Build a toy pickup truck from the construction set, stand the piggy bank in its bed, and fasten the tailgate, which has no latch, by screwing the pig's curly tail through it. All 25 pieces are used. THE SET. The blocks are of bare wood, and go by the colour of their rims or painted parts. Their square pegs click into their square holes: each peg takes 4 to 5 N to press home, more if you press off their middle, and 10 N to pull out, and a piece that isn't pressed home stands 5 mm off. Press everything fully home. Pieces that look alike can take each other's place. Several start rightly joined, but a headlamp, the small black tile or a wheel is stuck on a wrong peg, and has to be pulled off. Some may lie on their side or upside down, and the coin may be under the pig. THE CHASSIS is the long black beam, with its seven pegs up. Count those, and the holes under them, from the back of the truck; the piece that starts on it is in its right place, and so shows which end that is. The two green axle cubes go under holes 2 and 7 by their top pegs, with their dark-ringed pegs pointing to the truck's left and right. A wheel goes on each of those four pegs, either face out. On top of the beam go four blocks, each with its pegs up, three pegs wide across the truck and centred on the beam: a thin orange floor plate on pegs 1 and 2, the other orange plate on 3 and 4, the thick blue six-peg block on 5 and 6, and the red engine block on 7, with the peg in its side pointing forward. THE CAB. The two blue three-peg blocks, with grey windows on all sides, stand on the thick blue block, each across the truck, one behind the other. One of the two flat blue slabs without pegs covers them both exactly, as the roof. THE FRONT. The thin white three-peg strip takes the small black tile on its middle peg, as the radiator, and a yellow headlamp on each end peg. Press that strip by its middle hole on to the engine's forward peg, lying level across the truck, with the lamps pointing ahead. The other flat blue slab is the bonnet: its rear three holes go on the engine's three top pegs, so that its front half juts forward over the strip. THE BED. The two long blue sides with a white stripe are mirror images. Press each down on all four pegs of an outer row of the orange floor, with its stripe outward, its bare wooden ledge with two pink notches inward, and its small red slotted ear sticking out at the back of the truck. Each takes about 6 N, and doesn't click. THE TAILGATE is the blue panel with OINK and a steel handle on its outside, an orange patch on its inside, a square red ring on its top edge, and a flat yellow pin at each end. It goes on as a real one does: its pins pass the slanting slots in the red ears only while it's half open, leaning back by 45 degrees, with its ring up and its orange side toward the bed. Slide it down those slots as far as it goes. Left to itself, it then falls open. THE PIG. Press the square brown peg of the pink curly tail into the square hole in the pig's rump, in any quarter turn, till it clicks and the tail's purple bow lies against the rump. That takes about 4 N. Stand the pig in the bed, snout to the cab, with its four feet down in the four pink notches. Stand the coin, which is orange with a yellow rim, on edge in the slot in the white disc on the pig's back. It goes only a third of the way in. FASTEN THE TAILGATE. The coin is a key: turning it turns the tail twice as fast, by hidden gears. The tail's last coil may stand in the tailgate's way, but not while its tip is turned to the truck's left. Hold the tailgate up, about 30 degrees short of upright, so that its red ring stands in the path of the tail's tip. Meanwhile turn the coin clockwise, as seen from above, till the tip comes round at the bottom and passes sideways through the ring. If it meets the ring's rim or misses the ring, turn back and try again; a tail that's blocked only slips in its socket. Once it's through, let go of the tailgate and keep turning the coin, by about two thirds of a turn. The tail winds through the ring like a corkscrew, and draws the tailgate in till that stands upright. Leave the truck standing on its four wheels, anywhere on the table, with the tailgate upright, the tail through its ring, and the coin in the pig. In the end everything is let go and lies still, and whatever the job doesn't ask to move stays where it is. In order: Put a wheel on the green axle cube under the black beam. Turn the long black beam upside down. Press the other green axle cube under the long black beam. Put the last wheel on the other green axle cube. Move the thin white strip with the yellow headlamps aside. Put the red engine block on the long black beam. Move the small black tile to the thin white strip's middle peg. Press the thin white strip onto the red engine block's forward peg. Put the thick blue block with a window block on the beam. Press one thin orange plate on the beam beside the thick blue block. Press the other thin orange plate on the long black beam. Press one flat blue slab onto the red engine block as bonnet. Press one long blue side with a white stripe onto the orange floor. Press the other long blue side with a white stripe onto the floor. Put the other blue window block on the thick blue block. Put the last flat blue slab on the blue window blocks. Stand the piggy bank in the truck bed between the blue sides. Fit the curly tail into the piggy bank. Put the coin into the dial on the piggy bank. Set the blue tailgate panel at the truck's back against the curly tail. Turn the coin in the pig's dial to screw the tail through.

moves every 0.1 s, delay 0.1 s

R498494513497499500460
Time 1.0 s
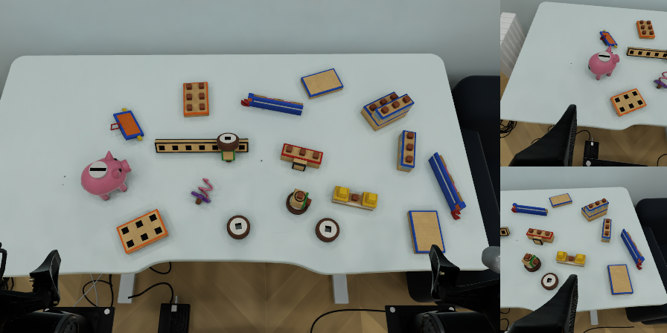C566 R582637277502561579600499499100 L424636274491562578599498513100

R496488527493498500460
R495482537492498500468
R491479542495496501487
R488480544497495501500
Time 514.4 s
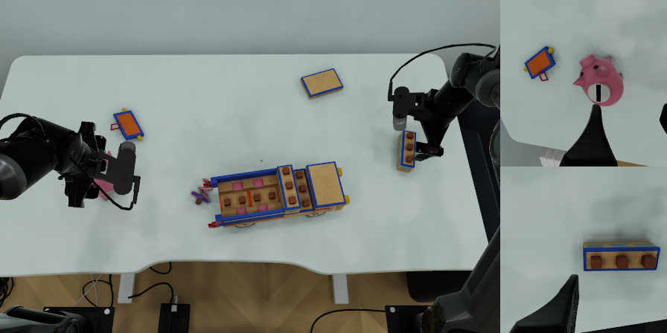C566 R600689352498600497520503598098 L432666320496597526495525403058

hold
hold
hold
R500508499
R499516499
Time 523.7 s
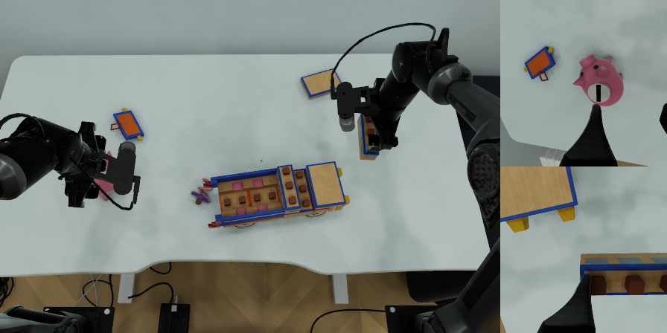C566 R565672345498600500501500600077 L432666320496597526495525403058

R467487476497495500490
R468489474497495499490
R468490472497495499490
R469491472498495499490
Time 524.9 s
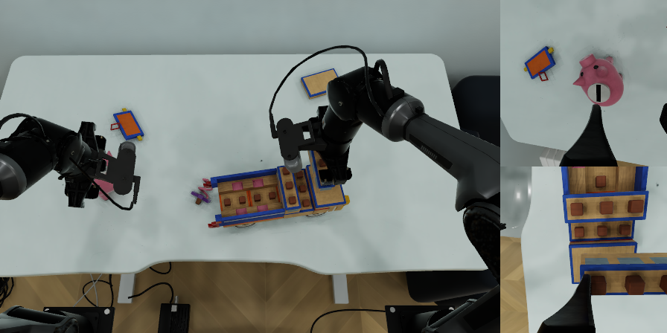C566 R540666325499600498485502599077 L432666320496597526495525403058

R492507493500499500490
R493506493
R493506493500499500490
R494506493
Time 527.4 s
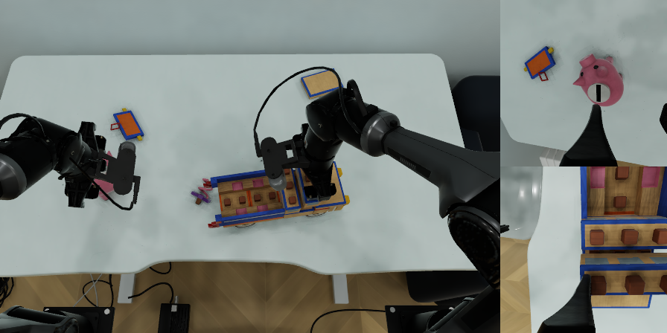C566 R534672320500600497483503598077 L432666320496597526495525403058

R499506500
R499507500
R498509500
R498506500
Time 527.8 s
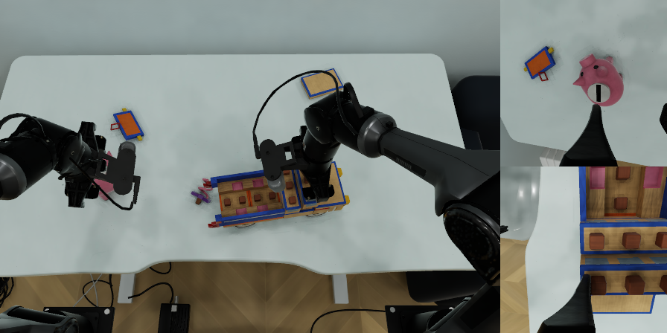C566 R534675320500600497483503598077 L432666320496597526495525403058

R499503500
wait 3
R500502500
R500504500
R500506500
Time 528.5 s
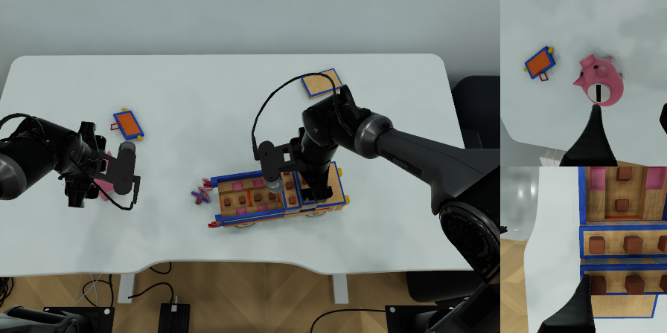C566 R534676320500600497483503598077 L432666320496597526495525403058

R500506500
R500504500
R500502500
hold
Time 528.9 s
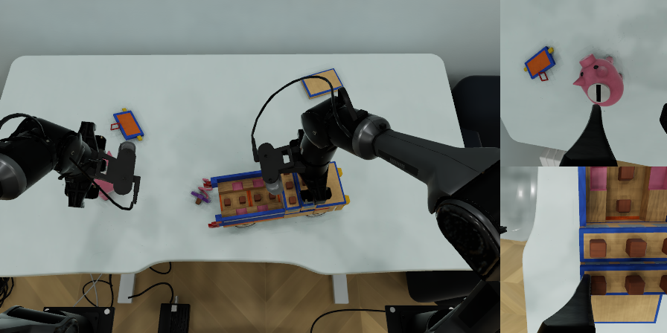C566 R533677320500600497483503598077 L432666320496597526495525403058

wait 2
R501502499
R502504498499500498490
R503507496
R504509494497500497490
R505512493496500497490
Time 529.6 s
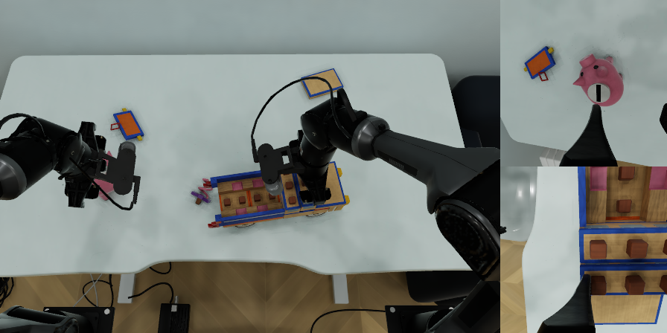C566 R533678320500600497483503599077 L432666320496597526495525403058

R506514492496500497490
R508517491495500496490
R509520489495500495490
R510523487494500495490
R511524486493500495490
R512526485493500494490
R513528483492500494490
R515529481491500493490
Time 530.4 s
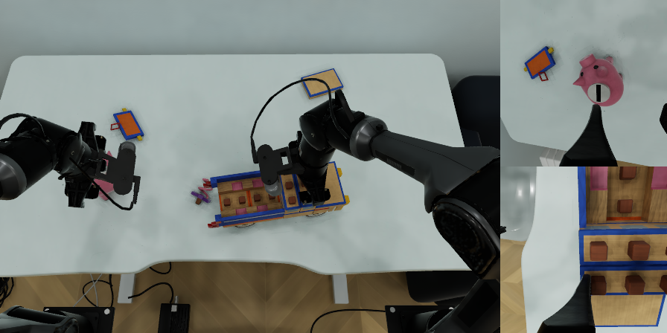C566 R533679320500600497483503599077 L432666320496597526495525403058

R500500500500500500490
R500500500500500500490
R502502498
R502502498
R511501499
R520500501
R528500501
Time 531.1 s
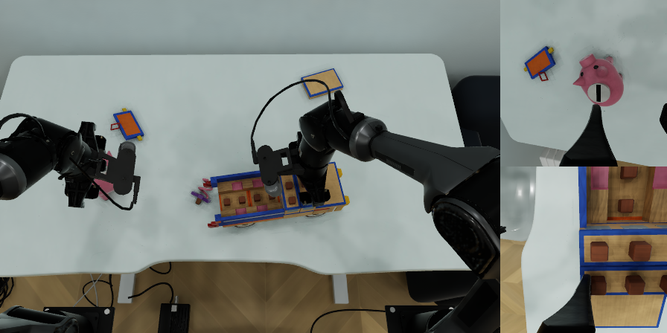C566 R534679320500600497483503599077 L432666320496597526495525403058

R534500503
R534500504
R533500504
R533500503
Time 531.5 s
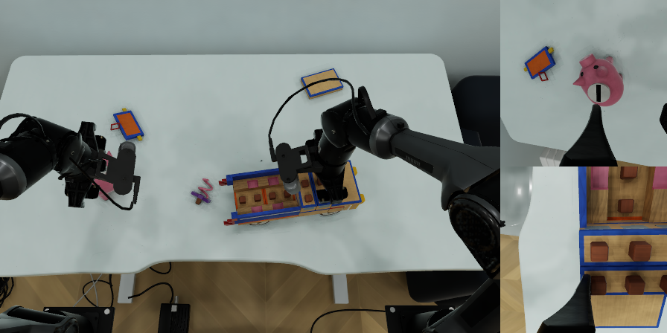C566 R543679321500600497484503599077 L432666320496597526495525403058

R533500503
R533500503
R532500504
R532500504
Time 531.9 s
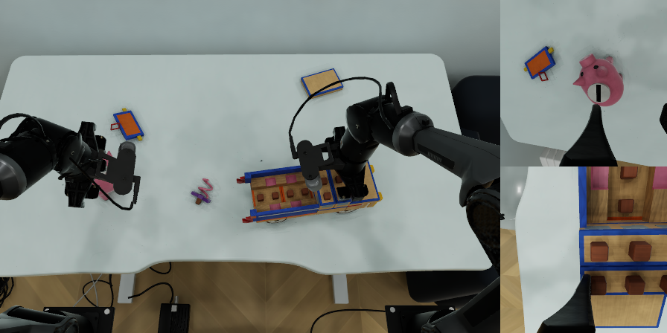C566 R553679323500600496484504599077 L432666320496597526495525403058

R533499503
R531499503
R527499503
R522499502
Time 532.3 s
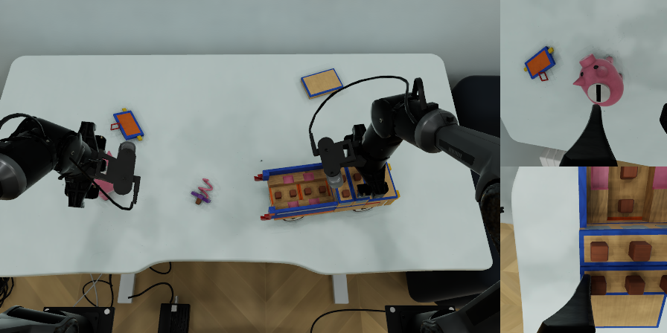C566 R562679324500600496484504599077 L432666320496597526495525403058

R515499501
R513499501
R512499501
R513499501
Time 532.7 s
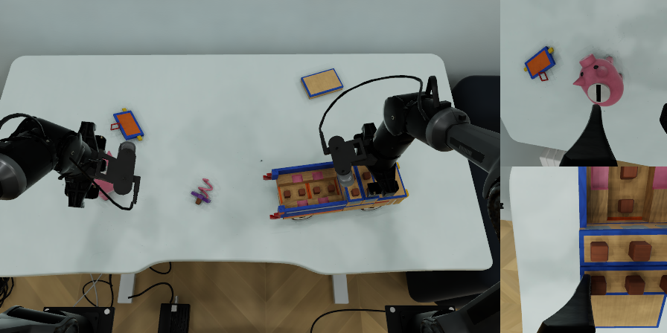C566 R566679325500600496484504599077 L432666320496597526495525403058

R514499501
R513499501
R513499501
R510499501
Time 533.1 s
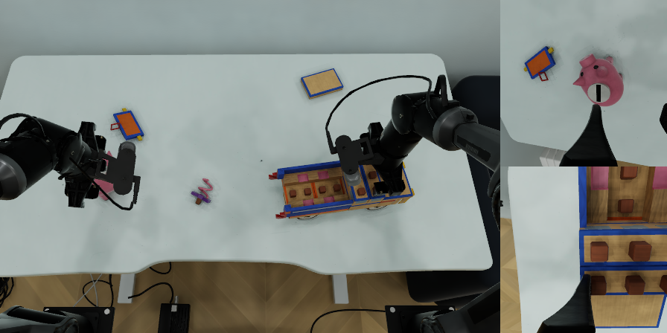C566 R569679325500600496484504599077 L432666320496597526495525403058

R507499501
R505499500
R504499500
R504499500
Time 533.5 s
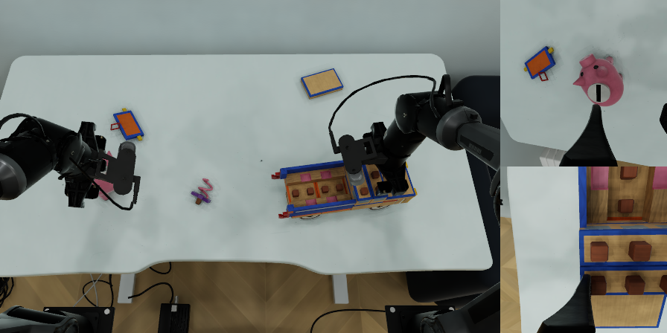C566 R570679325500600496484504599077 L432666320496597526495525403058

R504499500
R504499500
R503499500
hold
hold
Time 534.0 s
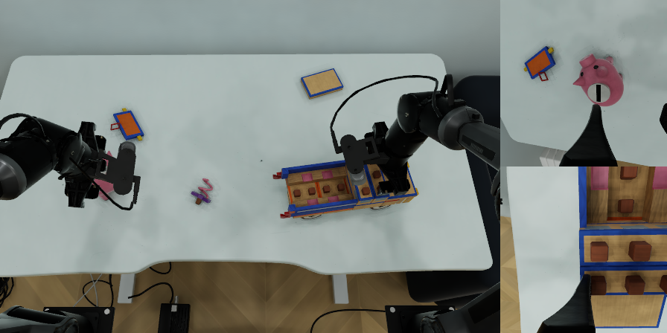C566 R570679325500600496484504599077 L432666320496597526495525403058

hold
R501499501500500500514
R500499501500500500514
R500499501500500500512
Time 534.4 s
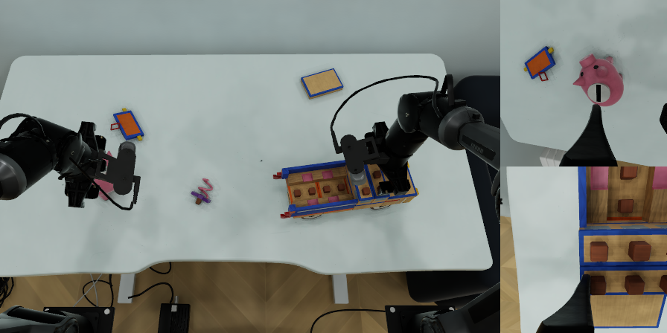C566 R571679325500600496483504598089 L432666320496597526495525403058

hold
hold
hold
hold
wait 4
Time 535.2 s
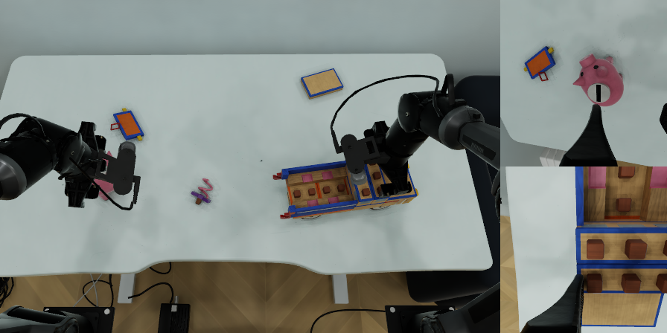C566 R571679326500600496483504598090 L432666320496597526495525403058

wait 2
R500486499
R499471499
R497462509502504501500
R494461518504508501500
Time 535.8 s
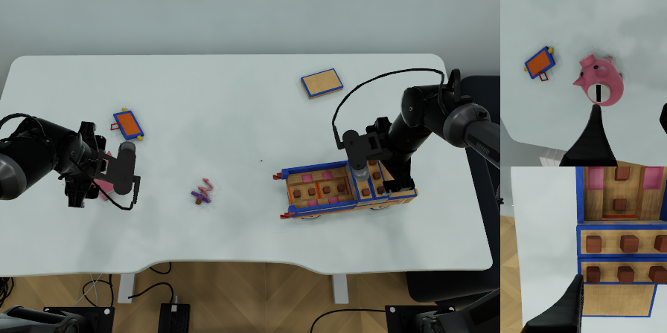C566 R570672327500600497484503599090 L432666320496597526495525403058

R491474529505514503500
R489486535506518504500
R488498538507520505510
R486505538506521506510
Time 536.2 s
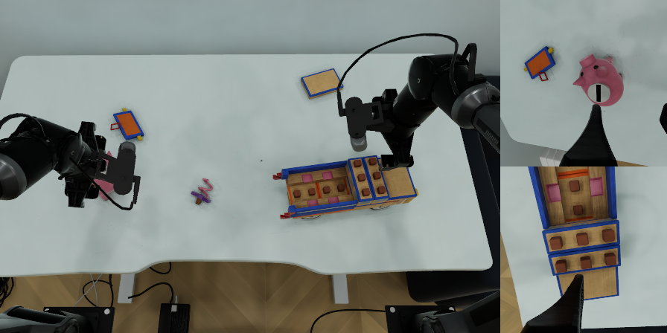C566 R568664337497600504501496600094 L432666320496597526495525403058

R486509540507521507505
R486510543508522508500
R487511543508522508500
R487512543508521508500
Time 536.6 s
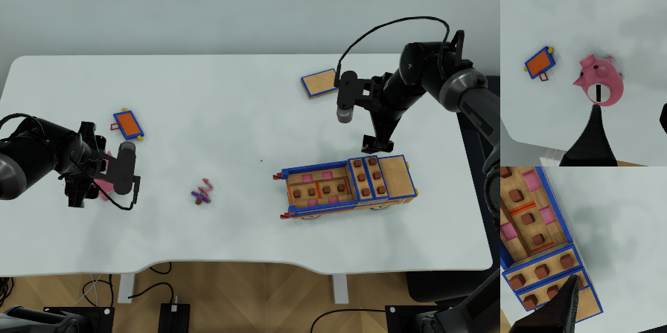C566 R564667349493599511525491596099 L432666320496597526495525403058

R488513542508521509500
R488514542508521509500
R489515542507522510500
R490515542507522510500
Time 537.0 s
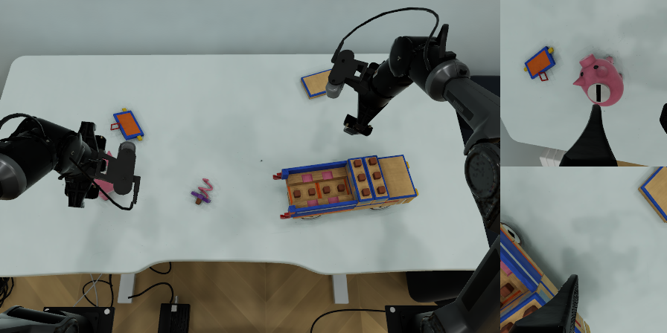C566 R561672359489597519544488589099 L432666320496597526495525403058

R491516542507522510500
R493517541507522510500
R494519541507522511500
R494520541507521511500
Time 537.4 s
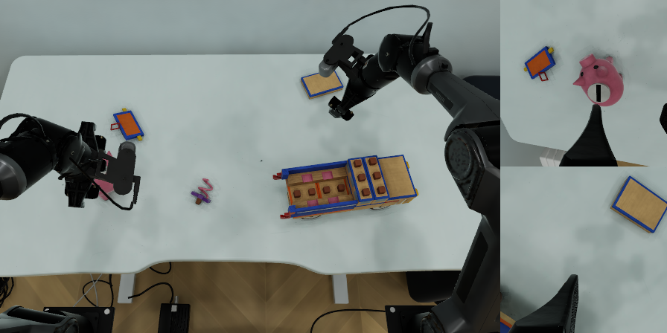C566 R557678372485595529567489573099 L432666320496597526495525403058

R495521540507521511500
R495522540507521511500
R496524539507521511500
R497523536507519511500
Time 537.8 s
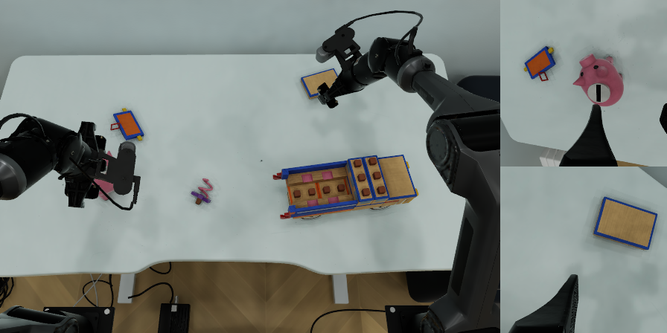C566 R554687384482591537583493556099 L432666320496597526495525403058

R498518529506515509500
R498516523505511506500
R498514520504509505500
R498513517504507504500
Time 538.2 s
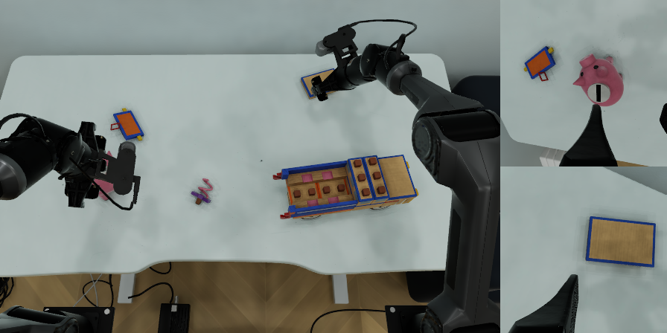C566 R553693390481589543590498544099 L432666320496597526495525403058

R498511515503505503500
R498508513503504502500
R498507511503504502500
R498506510503504502500
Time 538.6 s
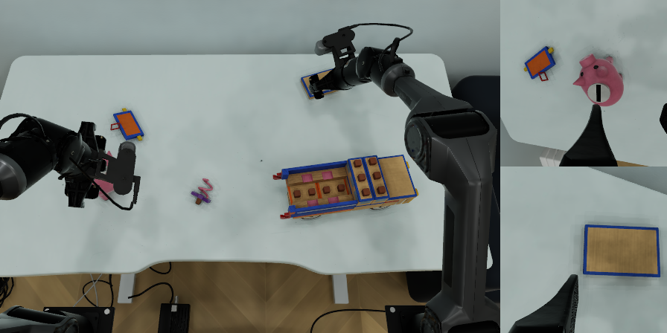C566 R553697393481588544592500539099 L432666320496597526495525403058

R498506510503503502500
R497506510503503502500
R497504509503502501500
R497502508503502501500
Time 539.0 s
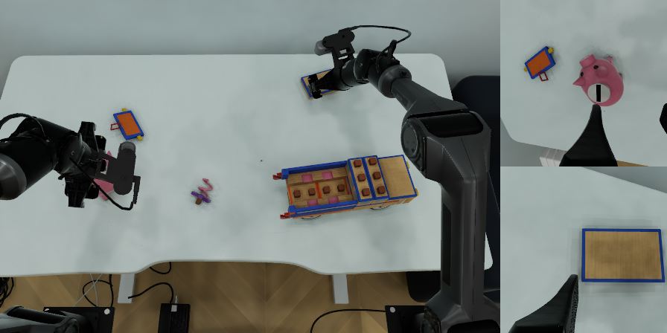C566 R553700395481587545593501537099 L432666320496597526495525403058

R498500506503501501500
R499499506
R499499505
R498499504
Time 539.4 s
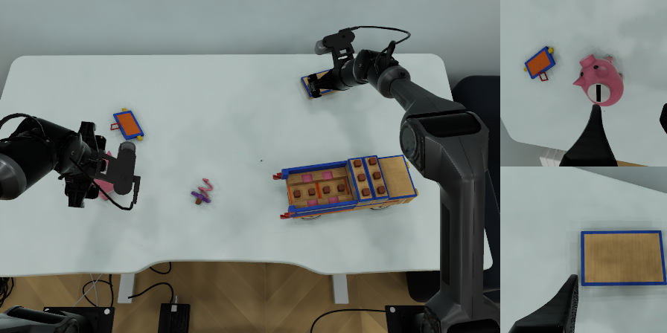C566 R552700395481587545593502536099 L432666320496597526495525403058

R498499504
R498499504
R498499504
R498499504
R498499504
R498499504
R498499504
R499500503
R499500502
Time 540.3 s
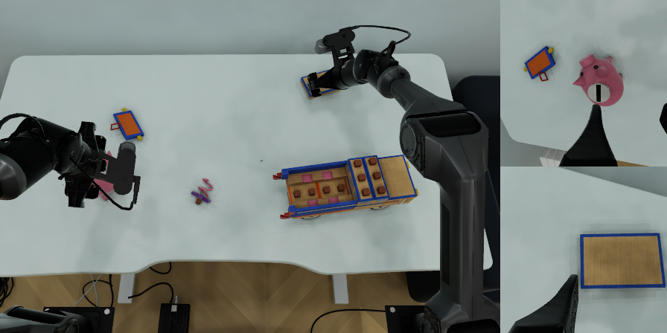C566 R552699396481586547594501535099 L432666320496597526495525403058

hold
hold
hold
R499505502
R498509504
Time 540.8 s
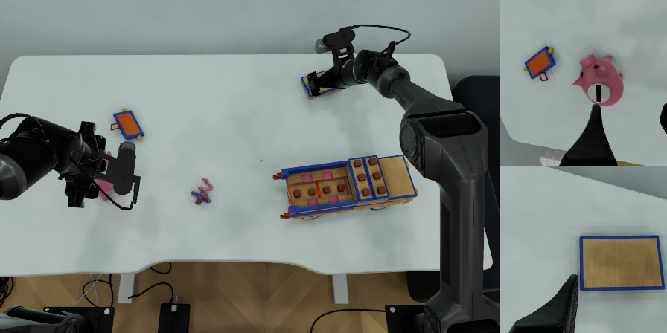C566 R552700397481586547594501535099 L432666320496597526495525403058

R497510505
R497509505
R496507505
R496506504
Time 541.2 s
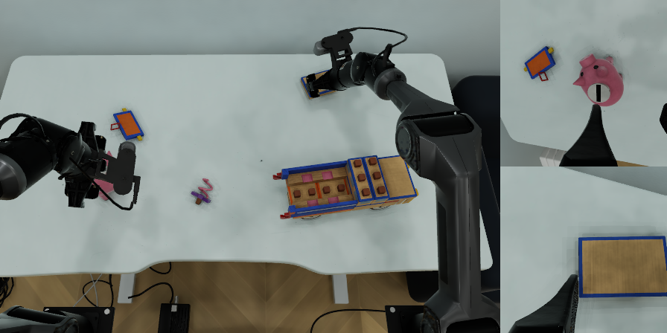C566 R552703398481586547594501535099 L432666320496597526495525403058

R496506504
R497505502
R498503501
R498502499
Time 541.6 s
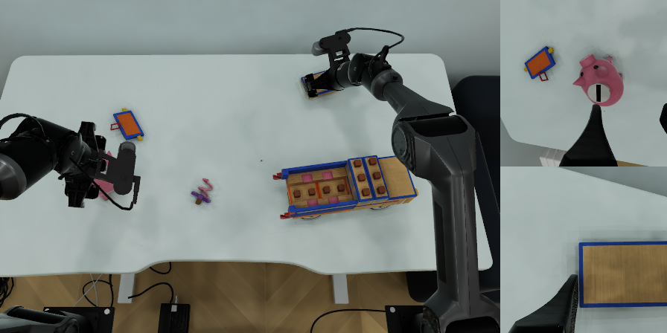C566 R551705399481586548594501535099 L432666320496597526495525403058

R498500499
R498500499
hold
hold
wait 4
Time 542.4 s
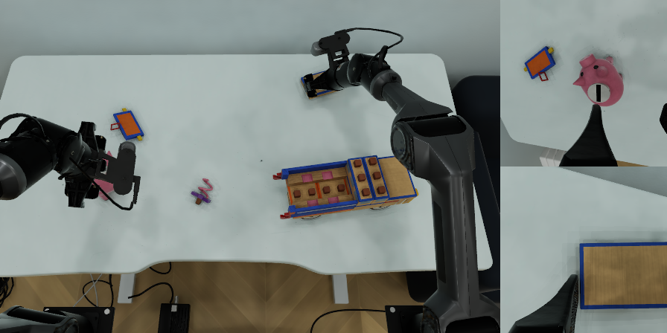C566 R551705400481586548594501535099 L432666320496597526495525403058

hold
R500502501
R499503503
R499505503
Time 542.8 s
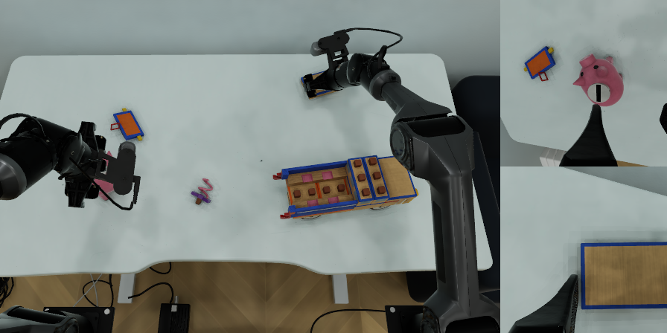C566 R551705400481586548594501535099 L432666320496597526495525403058

R499506502
R499504501
R499502500
hold
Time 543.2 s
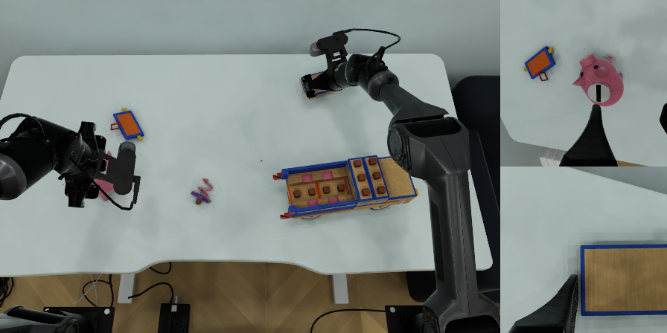C566 R551707400481586547594501535099 L432666320496597526495525403058

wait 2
R500502502
R500505503
R500507504
R500507503
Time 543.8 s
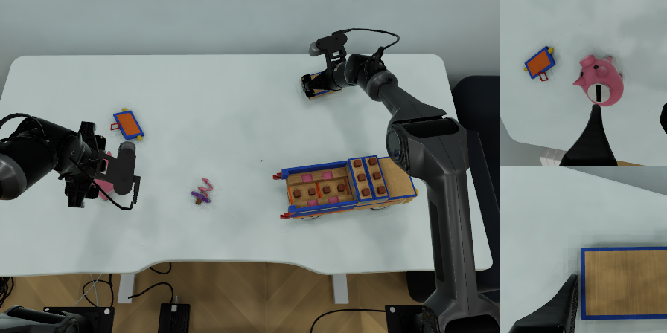C566 R550708401481586548594501535099 L432666320496597526495525403058

R500504501
hold
hold
hold
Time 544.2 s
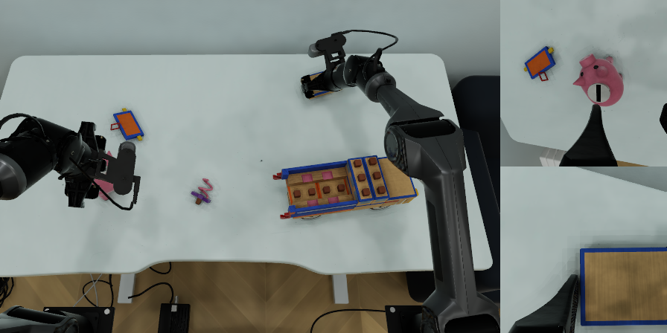C566 R550709402481586547594501535099 L432666320496597526495525403058

R500500500500500499460
R500500500500500499460
R500500500500500500460
R500500500500500500460
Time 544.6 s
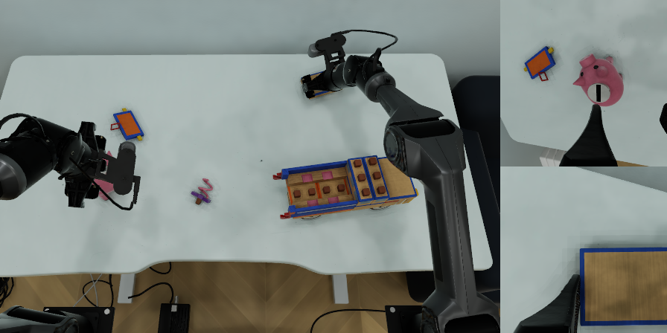C566 R550709402482586547594501535095 L432666320496597526495525403058

R500500500500500500460
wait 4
R499488498499501500490
R497476495499503499490
R493477482496508498490
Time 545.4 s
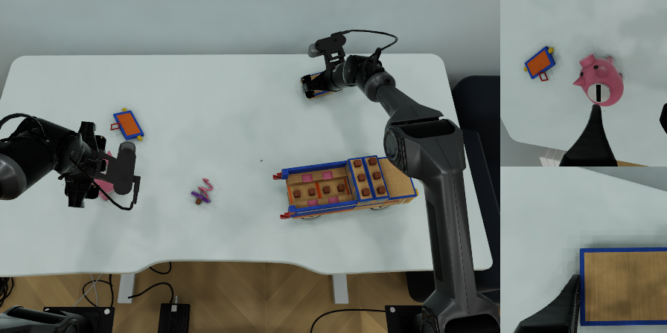C566 R550708401482587547594501535095 L432666320496597526495525403058

R488481473494513497490
R485490464494517496490
R485496459495519496490
R491498472497513497490
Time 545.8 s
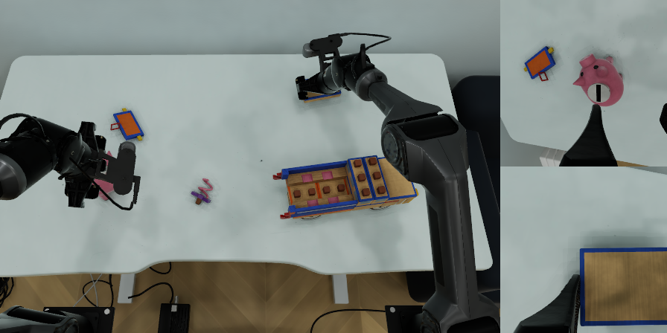C566 R546704390494591541598498519095 L432666320496597526495525403058

R491496475501513498490
R489493473503513498490
R493493479503512499490
R487492477505510500490
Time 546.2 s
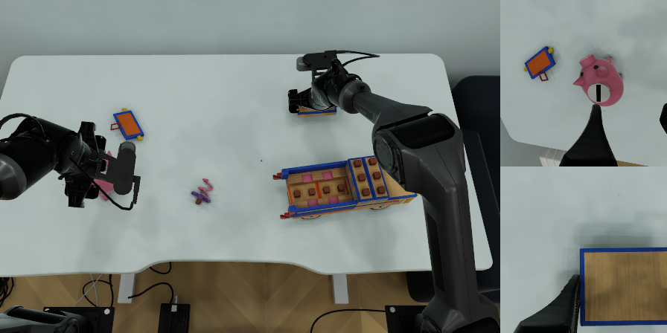C566 R543704380504591541600494503095 L432666320496597526495525403058

R485492473506510501490
R490493480505509501490
R487494480505507502490
R488495480506505503490
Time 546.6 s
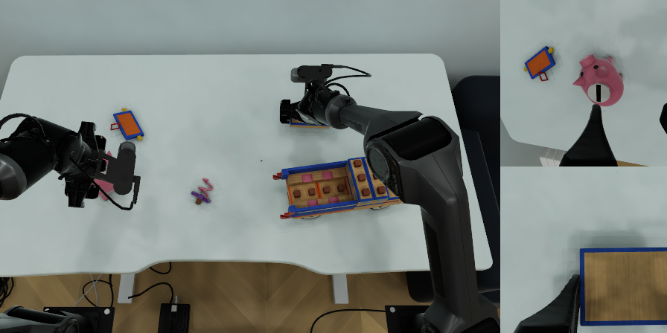C566 R539703373509590544600493494095 L432666320496597526495525403058

R489496479506506504490
R490496486504504503490
R491499489503503503490
R493501491503501502490
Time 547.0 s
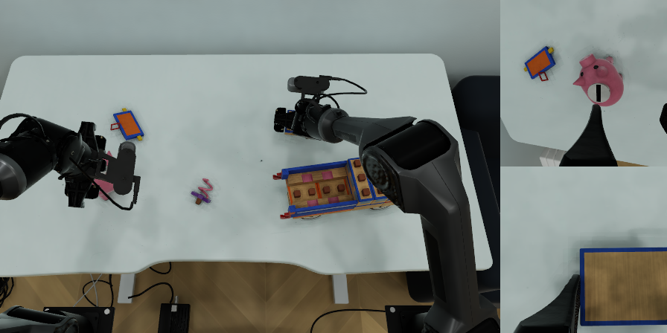C566 R536702367510587548599496488095 L432666320496597526495525403058

R495503490502502503490
R495503491502501502490
R495502493
R495502493502500502490
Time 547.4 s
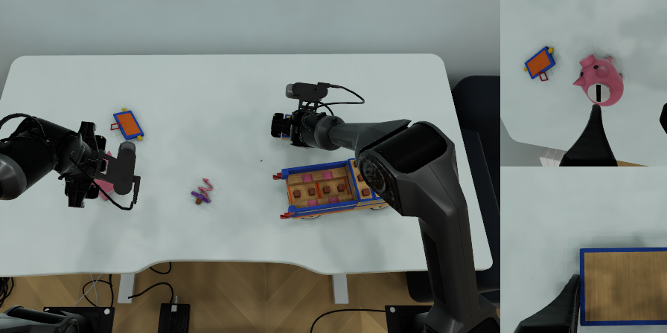C566 R534704364509586549599498486095 L432666320496597526495525403058

R496502493
R497502493501501502490
R498501495
R498499497
